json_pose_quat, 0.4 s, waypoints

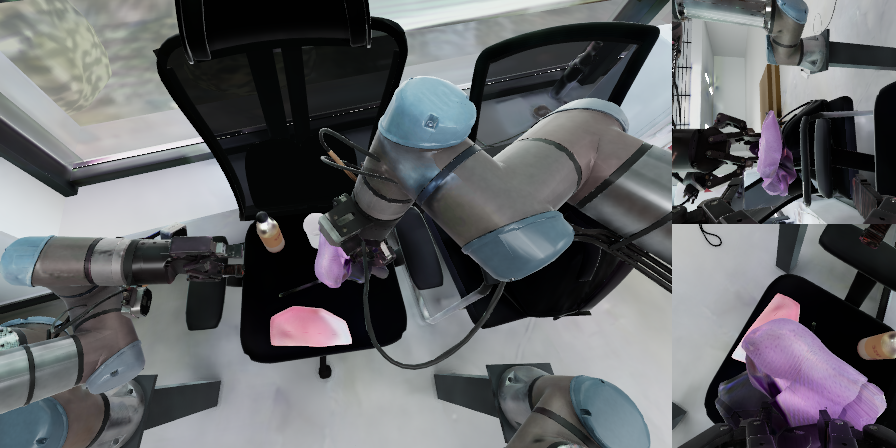R 283 -67 483, -1 17 -99, 83 55 9, 37. L 261 132 484, 7 -96 -26, -3 26 -97, 87. Camera 88 -30 950, 47 -2 -88, -3 -100 0
{"right": {"position": [0.283, -0.067, 0.483], "rotation": [0.046, -0.467, -0.880, -0.074], "gripper": 0.037}, "left": {"position": [0.261, 0.132, 0.484], "rotation": [0.021, -0.032, 0.792, -0.609], "gripper": 0.087}}

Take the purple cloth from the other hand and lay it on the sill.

{"right": {"rotation": [0.045, -0.465, -0.881, -0.074], "gripper": 0.000}, "left": {"position": [0.272, -0.002, 0.449], "gripper": 0.088}}
